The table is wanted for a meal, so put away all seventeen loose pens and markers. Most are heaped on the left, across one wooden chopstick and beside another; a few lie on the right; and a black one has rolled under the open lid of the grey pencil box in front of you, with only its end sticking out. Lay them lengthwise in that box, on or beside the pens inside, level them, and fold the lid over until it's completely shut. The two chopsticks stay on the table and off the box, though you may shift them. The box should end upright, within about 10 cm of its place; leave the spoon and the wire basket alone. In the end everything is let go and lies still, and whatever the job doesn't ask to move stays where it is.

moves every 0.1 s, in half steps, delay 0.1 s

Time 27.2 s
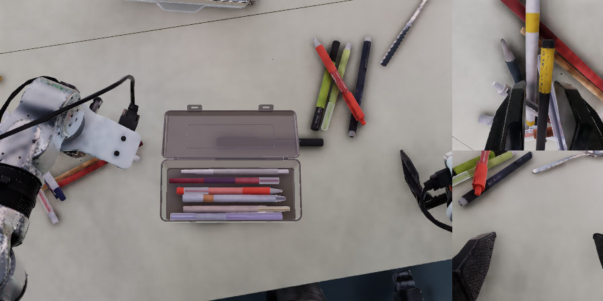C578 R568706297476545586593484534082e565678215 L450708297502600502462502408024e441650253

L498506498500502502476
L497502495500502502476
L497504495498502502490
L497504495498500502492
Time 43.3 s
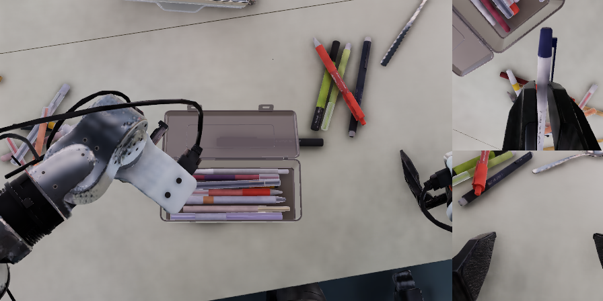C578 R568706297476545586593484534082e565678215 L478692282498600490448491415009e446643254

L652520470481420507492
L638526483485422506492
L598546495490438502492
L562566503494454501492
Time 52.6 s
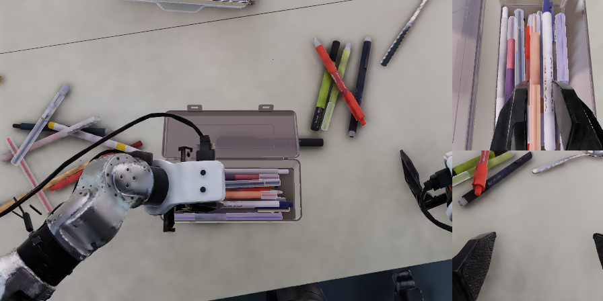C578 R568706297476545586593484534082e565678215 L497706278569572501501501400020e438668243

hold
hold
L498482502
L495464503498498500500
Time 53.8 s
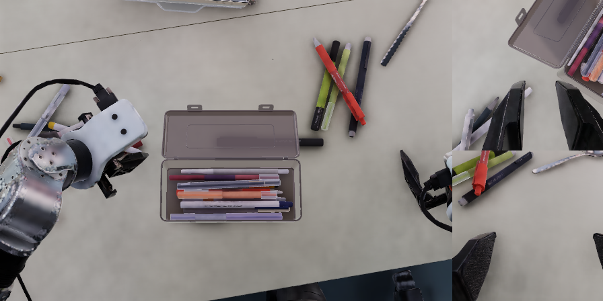C578 R568706297476545586593484534082e565678215 L468695296548580537560502420026e432661241

L353504575486412510500
L360512568484418510500
L394528545487438508500
L421542526491456507500
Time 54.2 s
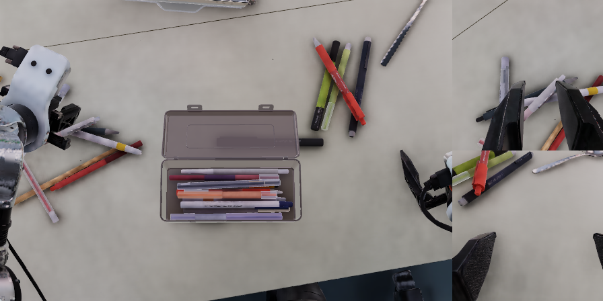C578 R568706297476545586593484534082e565678215 L443697310519585548593500463026e436657247

L454532511495478505500
L475510506499492504500
L487496504
L493494503
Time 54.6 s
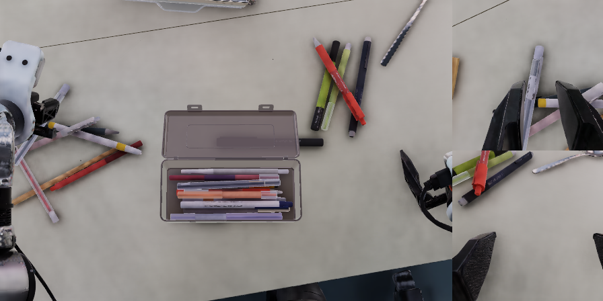C578 R568706297476545586593484534082e565678215 L438701311514587548596500472026e438657250

L492496501
L493494503
L494496501
L496498501
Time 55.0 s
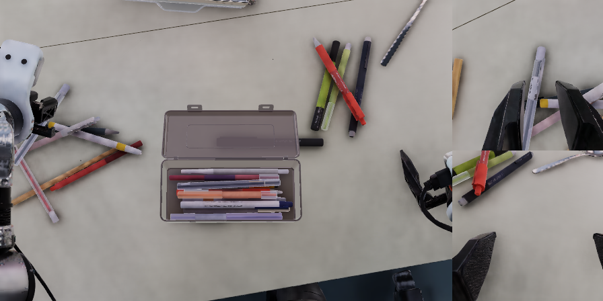C578 R568706297476545586593484534082e565678215 L437701311513587548596501472026e438657250

hold
hold
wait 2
L502524502500506500500
L503552505500514500500
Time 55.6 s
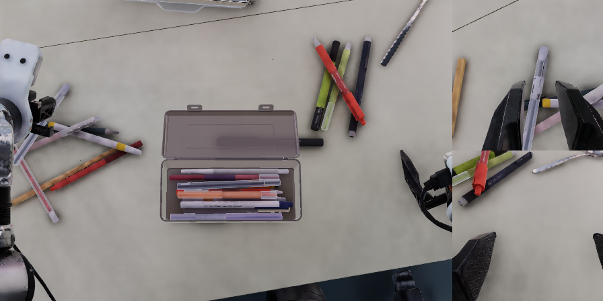C578 R568706297476545586593484534082e565678215 L437701312513587548596502471026e439657250

L503566505500514500500
L500568500500508500500
L496546497
L497528495
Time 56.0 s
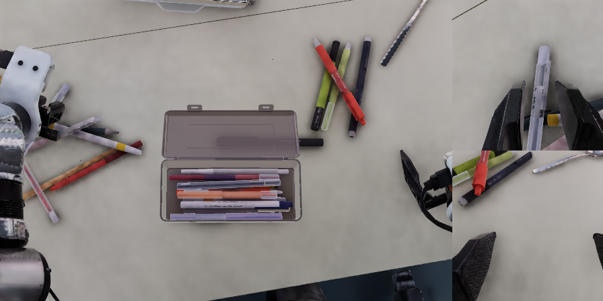C578 R568706297476545586593484534082e565678215 L438711313516586548594502465026e442659251

L499514496
L501510496
L503504496498500500474
L503502496498500500474
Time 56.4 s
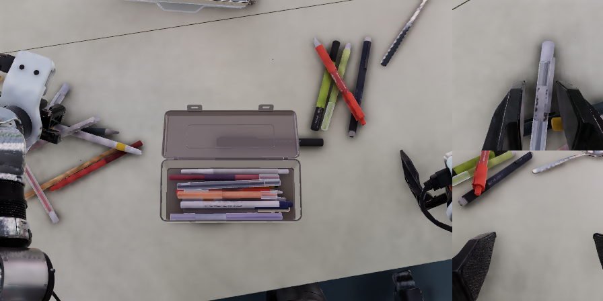C578 R568706297476545586593484534082e565678215 L437712313516586548594502465013e442660251

L503502496498500500488
L501502496498500500490
L501470496498500500490
L500440498498500500490
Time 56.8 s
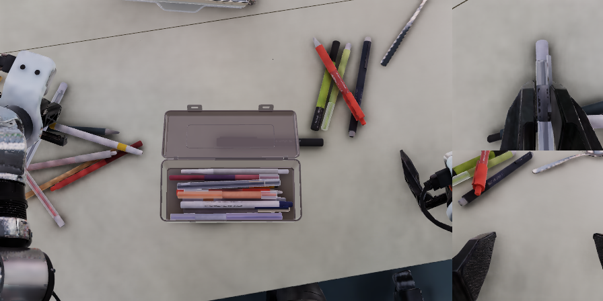C578 R568706297476545586593484534082e565678215 L438711312516587548594502465011e441658251

L504412499
L510402498
L509438495
L509478493
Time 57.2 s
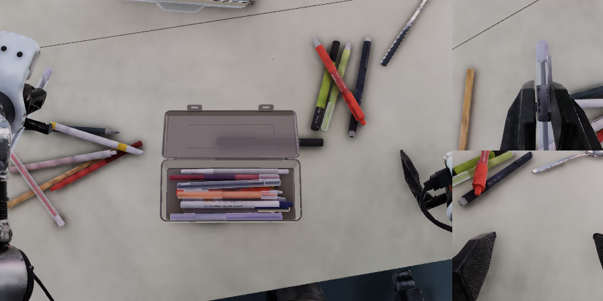C578 R568706297476545586593484534082e565678215 L437695313514586549594504465011e439654251

L507502495
L507502497
L505502497
L505502497
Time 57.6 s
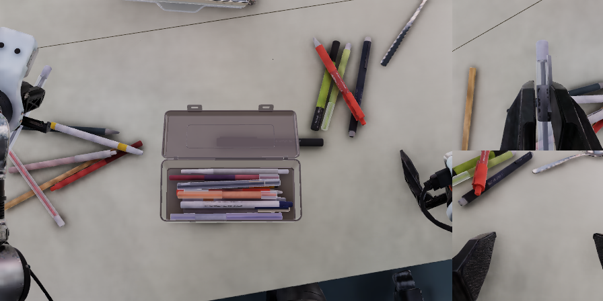C578 R568706297476545586593484534082e565678215 L437695313515587548594503465011e438653251

L502502498
hold
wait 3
L513502494500506500490
L524502489502512500490
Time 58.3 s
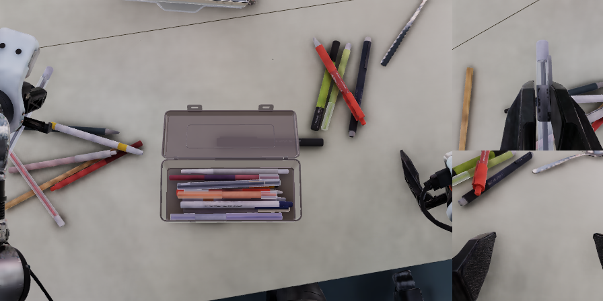C578 R568706297476545586593484534082e565678215 L438695312516587547594502465011e438654250

L558498476504528499490
L584494468507540497490
L618490453509558493490
L640488444511568492490
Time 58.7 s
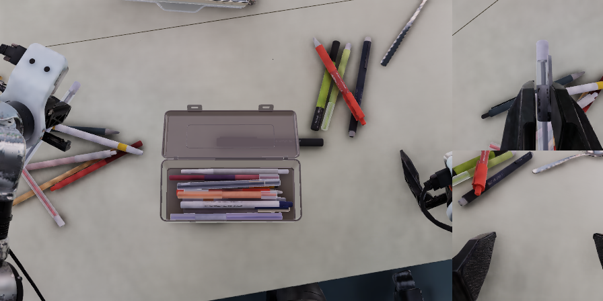C578 R568706297476545586593484534082e565678215 L450696306527586544584501445011e435657247

L651490436511574492490
L656492433509576491490
L656494433508576489490
L656496431508578487490
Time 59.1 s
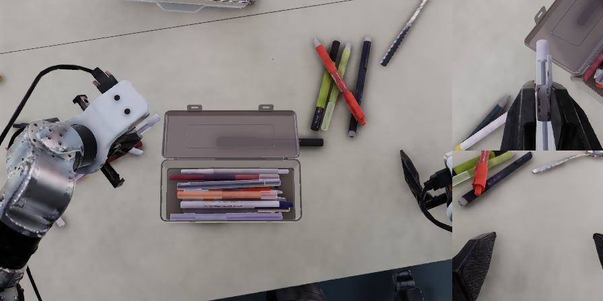C578 R568706297476545586593484534082e565678215 L477696295549582530551501414011e436661246

L648494433506574489490
L639492436506570489490
L611520448503556490490
L585548462503544492490
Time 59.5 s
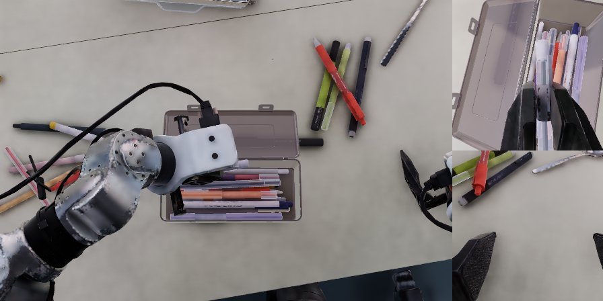C578 R568706297476545586593484534082e565678215 L502696283563577507510500401011e443663250

L549562481503526496490
L526564492502514498490
L508542499502506498514
L506522503504502499511
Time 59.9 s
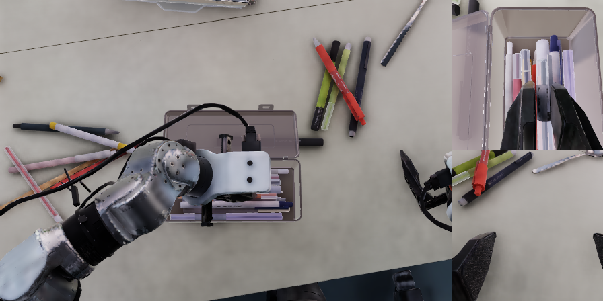C578 R568706297476545586593484534082e565678215 L508707280564576498498499400013e448667250

L506506503504500499508
L506502503
L504500501
L504500499
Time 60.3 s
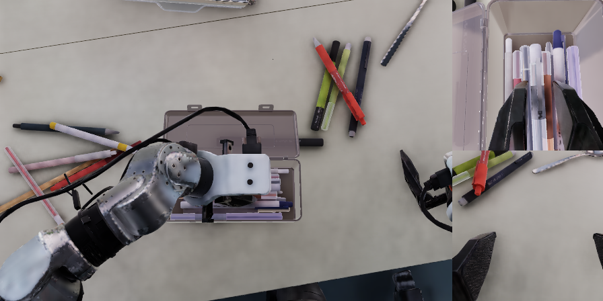C578 R568706297476545586593484534082e565678215 L508708280564577499498501400021e448668250

L504500499
L506500499
L504500501
hold
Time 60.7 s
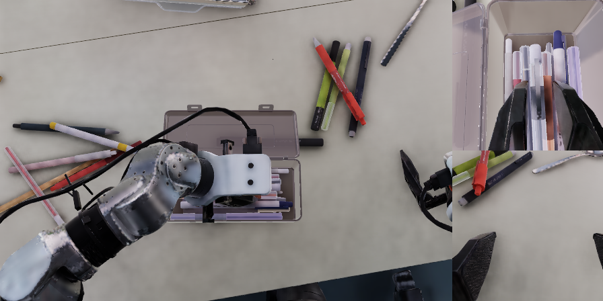C578 R568706297476545586593484534082e565678215 L509708280565576500498501400021e449668250

hold
L498478502
L496458501500502500500
L473434502499508506500
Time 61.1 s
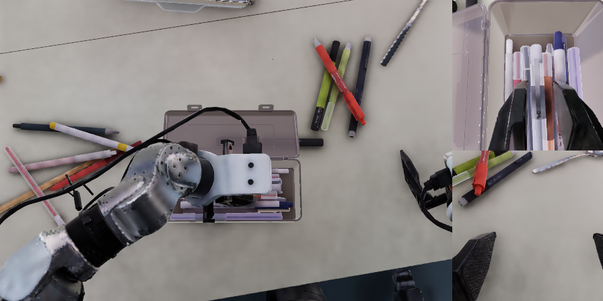C578 R568706297476545586593484534082e565678215 L508707281564577500498502400021e448667250

L453422501500516510500
L411446503501526522500
L385472501502534529500
L358494505506542537500
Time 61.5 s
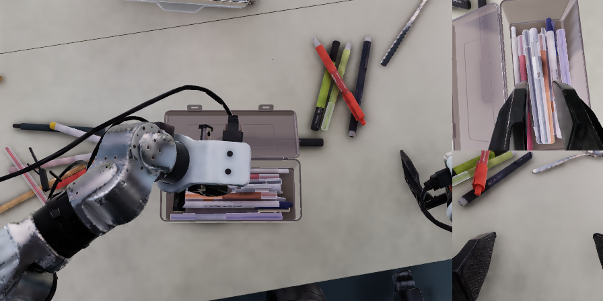C578 R568706297476545586593484534082e565678215 L497696282557582495488502401021e442658252

L343500511510546540500
L336500512516550541500
L332500513518550541500
L332498515520550539500e469460477
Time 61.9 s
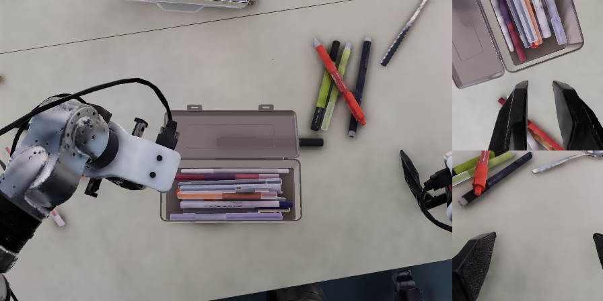C578 R568706297476545586593484534082e565678215 L470696283534593488462502408021e434651248

L332496517522548540500e477460480
L349502511521542534500
L369512508520538527500
L406524508515526519500
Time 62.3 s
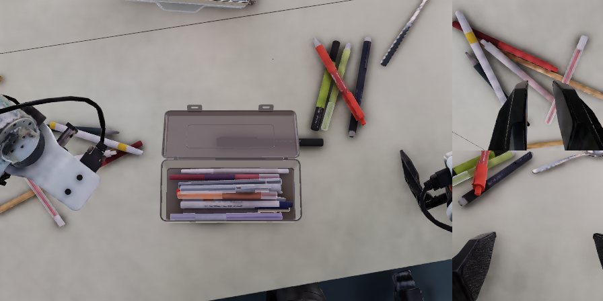C578 R568706297476545586593484534082e565678215 L440696286508600496434502424021e430646244

L433536504510518514500
L464528501503506507500
L482512499
L490500498
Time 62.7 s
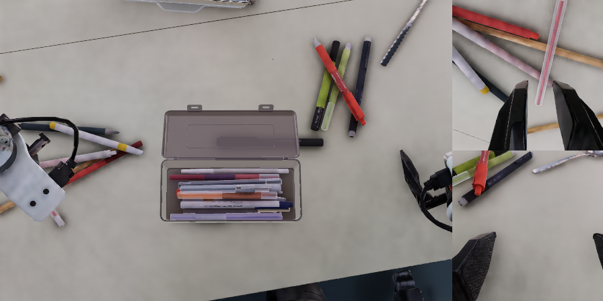C578 R568706297476545586593484534082e565678215 L433701286502600500429501430021e430647244

L492498499
L492498499
L492498499
L496498501
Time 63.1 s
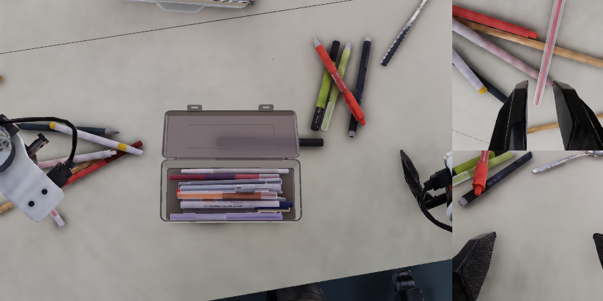C578 R568706297476545586593484534082e565678215 L432701286502600500429501430021e430647244

hold
hold
hold
hold
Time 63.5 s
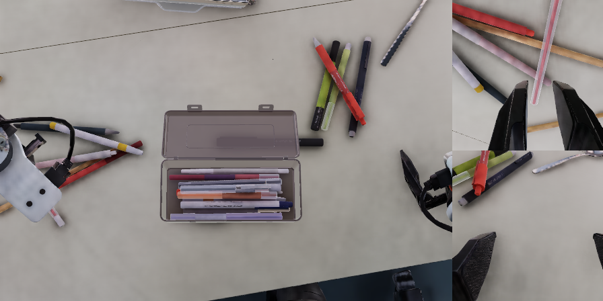C578 R568706297476545586593484534082e565678215 L432701286502600500429501429021e430648244

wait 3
L499526492502504500500
L498552486502506500500
L492566485500506502500
L493564491
L494544497
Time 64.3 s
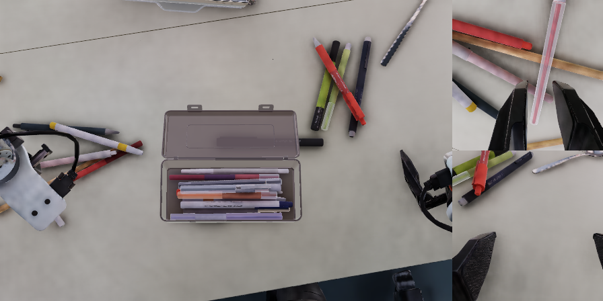C578 R568706297476545586593484534082e565678215 L432709285503600501427503431021e429650244

L491526495
L493514493
L495508493
L495504493497500504479
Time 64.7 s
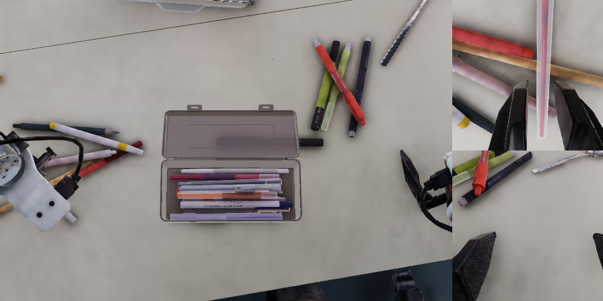C578 R568706297476545586593484534082e565678215 L432713285503600502427503431021e431652244

L497502493498502502479
L495502493498500502492
L495502495498500502492
L497470495498500502492
L496438497
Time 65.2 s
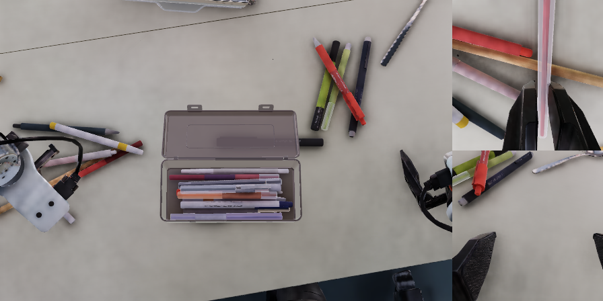C578 R568706297476545586593484534082e565678215 L431712285502600501428502431009e430651244

L502408500
L508398501
L508434499
L510472500
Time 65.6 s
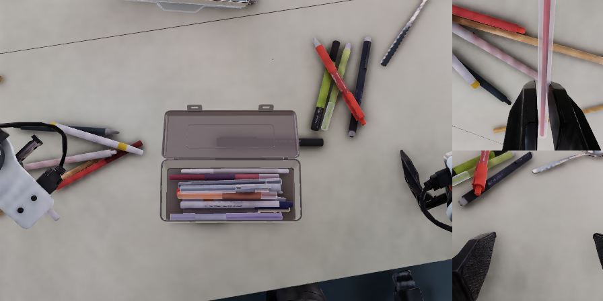C578 R568706297476545586593484534082e565678215 L430696285502600501428502431009e428645242

L506494499
L504496501
L504496503
L502496502
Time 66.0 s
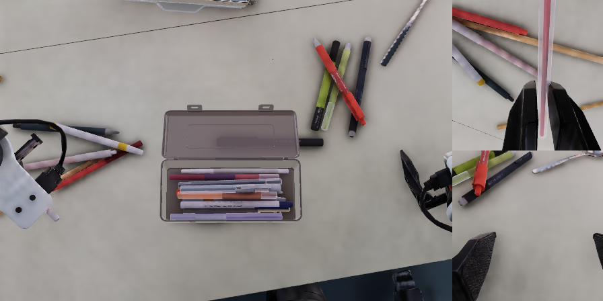C578 R568706297476545586593484534082e565678215 L431696284502600500427502431009e428644242

hold
hold
hold
hold
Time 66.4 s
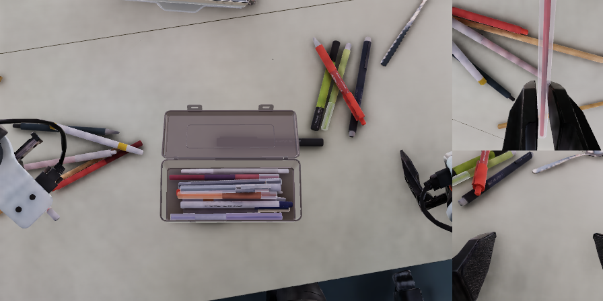C578 R568706297476545586593484534082e565678215 L431696284503600500427502431009e428644242

L514498498500494500492
L529498496498490502492
L570500490492476501492
L601502487486466502492
L637504480482454499492
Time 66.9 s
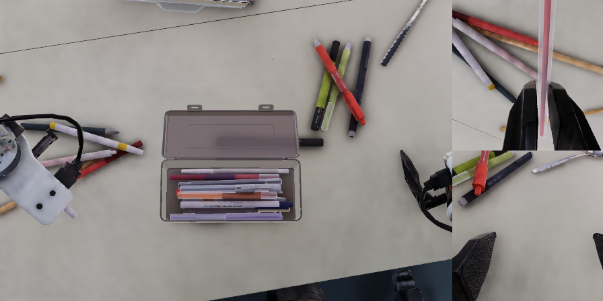C578 R568706297476545586593484534082e565678215 L441695284502600497436499423009e429644243

L653502477480446499492e547492552
L658502473478440499492e567488563
L652506470476438500492
L648510472476438498492
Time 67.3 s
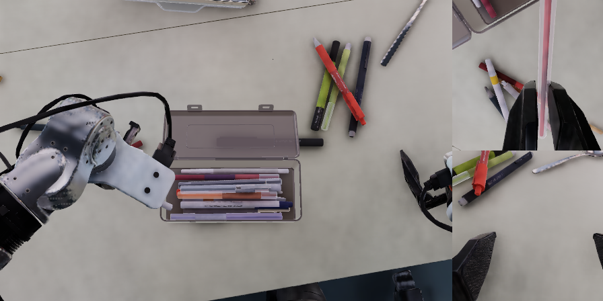C578 R568706297476545586593484534082e565678215 L471695280506599485461489409009e440644252

L645504479480436497492
L621520488486444496492
L596542494490450497492
L554556502494468497492e552530506
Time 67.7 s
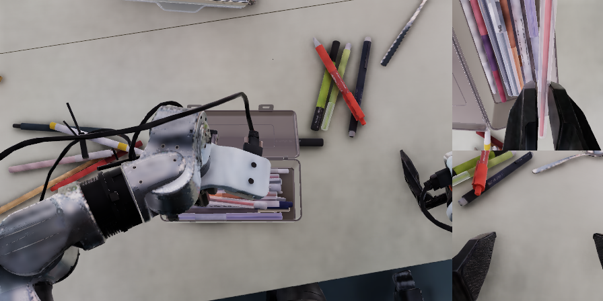C578 R568706297476545586593484534082e565678215 L493697276513596477486479403009e455647259

L528558504498480500492e533526499
L505542505500492502514
L502528502502498502510
L500514502502502500507
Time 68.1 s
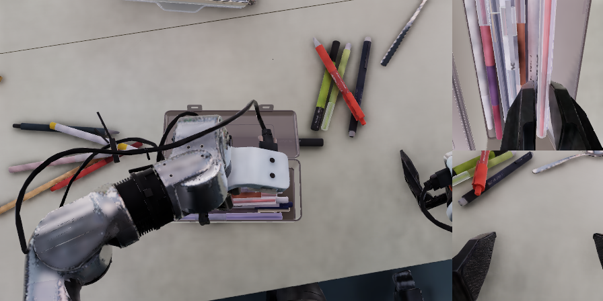C578 R568706297476545586593484534082e565678215 L499706276517596477498477403019e461652259

L498508500
L500506500
L498506502
L500506502
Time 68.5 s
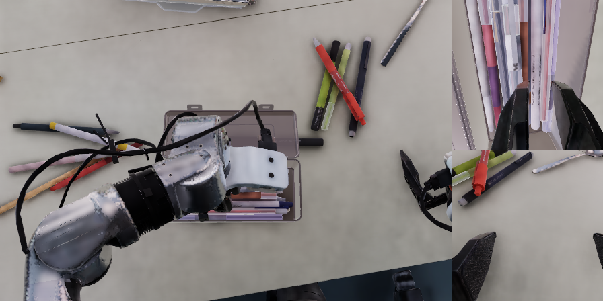C578 R568706297476545586593484534082e565678215 L498706276518596477498477403019e461652259

L500506500
L498504500
hold
hold
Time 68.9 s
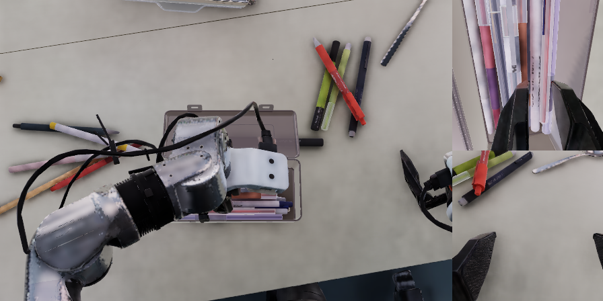C578 R568706297476545586593484534082e565678215 L499707276517596477497477403019e461652259

L495482503
L493462503502498502500
L462440512506496501500
L435428516508494499500
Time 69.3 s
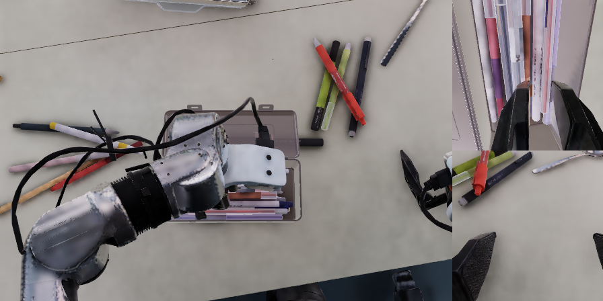C578 R568706297476545586593484534082e565678215 L496702277516597480498480402019e457649259

L391448526512492498505
L368474531515492496505
L351492538517492496500
L350496544520494499500e419484447
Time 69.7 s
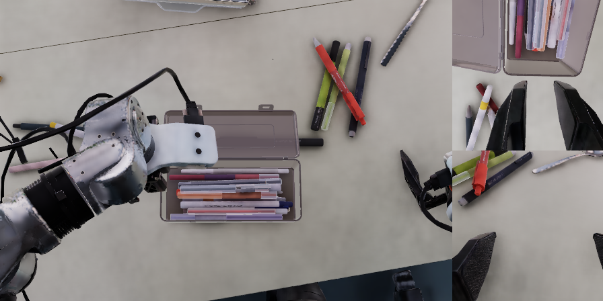C578 R568706297476545586593484534082e565678215 L474696283518598489508487401023e443644255

L354502545520496501500e442490455
L356510545518494499500
L394528534514496498500
L421540526512496500500
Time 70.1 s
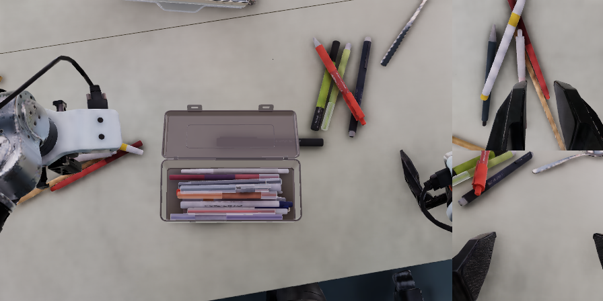C578 R568706297476545586593484534082e565678215 L446698291518598501514498401023e432644247

L461528516508498501500
L482508509
L497496506
L500498502
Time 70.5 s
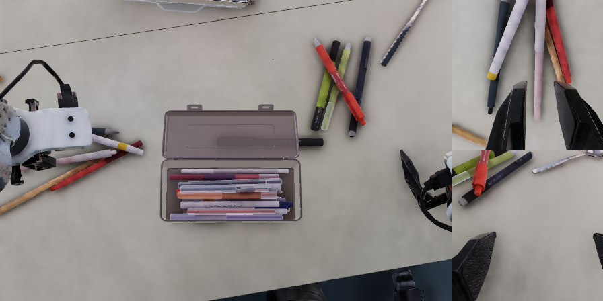C578 R568706297476545586593484534082e565678215 L441702292518598503514501401023e432646246

L498498502
L498496502
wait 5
L502524500
L502550500500498498500
L500566498
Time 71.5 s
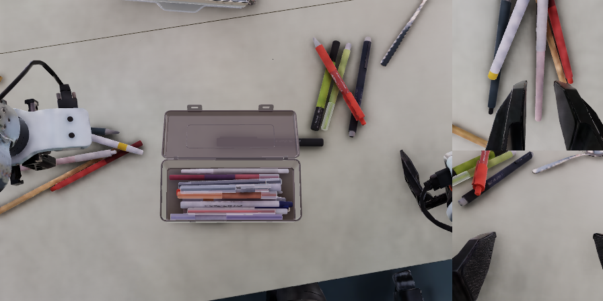C578 R568706297476545586593484534082e565678215 L441705292518598504514501401023e432648247

L500562500
L498540500
L496524499
L496512497
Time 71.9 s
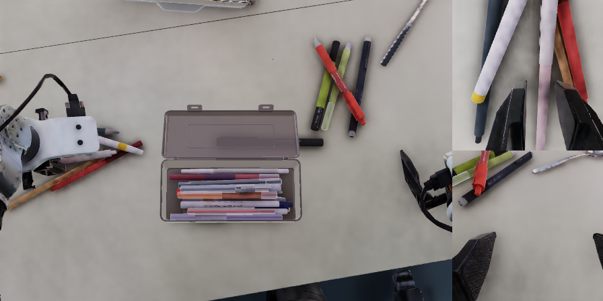C578 R568706297476545586593484534082e565678215 L441713292519598505515502401023e434652247

L498510498
L499508496500500502477
L499506496500500502477
L501506496498500502490
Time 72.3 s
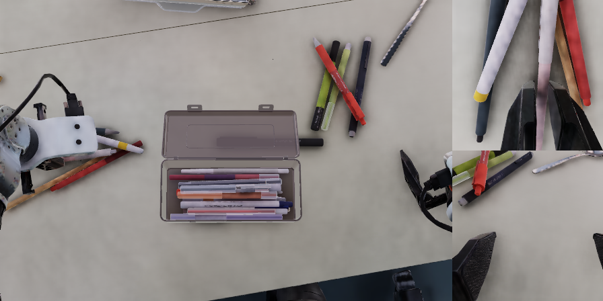C578 R568706297476545586593484534082e565678215 L441713293519598506516503401009e434652247

L499506494498500502493
L499472494498500502493
L503440494498502502493
L503410494
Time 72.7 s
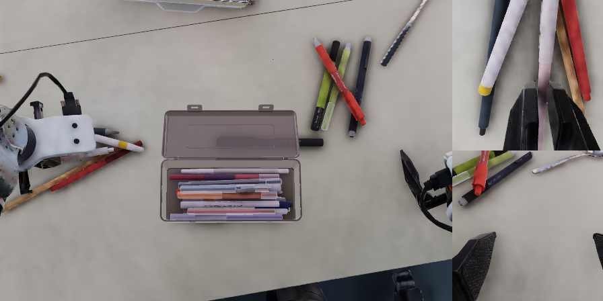C578 R568706297476545586593484534082e565678215 L440708293517598507516504401009e433649247

L507404493
L507438493
L509478493
L507500495
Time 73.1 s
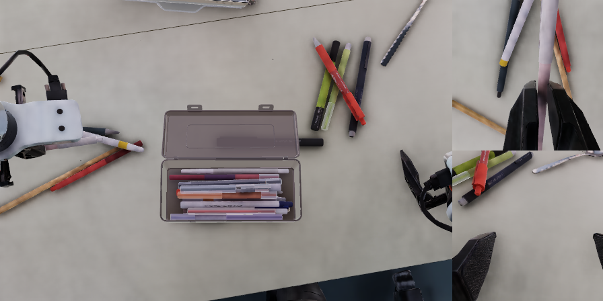C578 R568706297476545586593484534082e565678215 L440695293517598506516503401009e430643245

L504500499
hold
L504500499
L504500499
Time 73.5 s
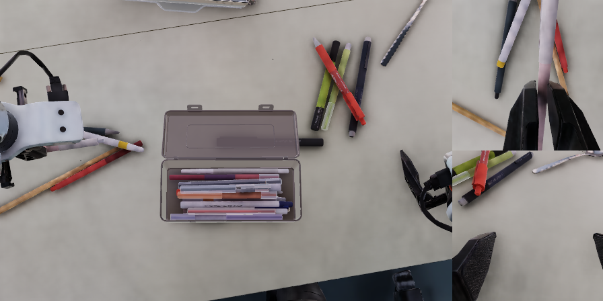C578 R568706297476545586593484534082e565678215 L440695293517598505515503401009e430643245

hold
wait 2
L515496496
L529490492498502502493
L567490482496506501493
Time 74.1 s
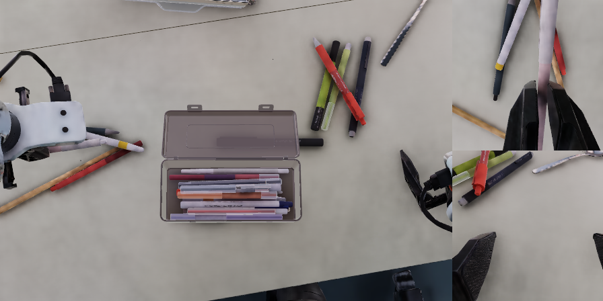C578 R568706297476545586593484534082e565678215 L442695292517598505515502401009e431643246

L595496474493506503493
L627502463491510505493
L638502460491510505493
L640502457489510506493
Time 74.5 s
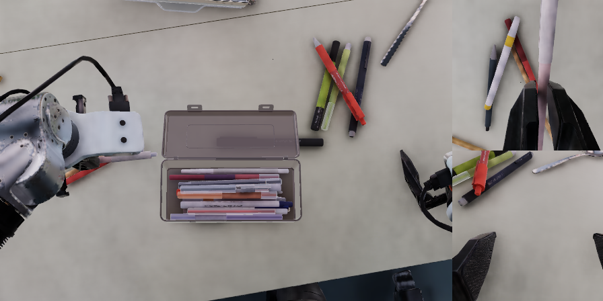C578 R568706297476545586593484534082e565678215 L464694287516599498507497400009e437641250

L640500459491508507493
L635502462493506507493
L627504465493504505493
L597528476495502505493
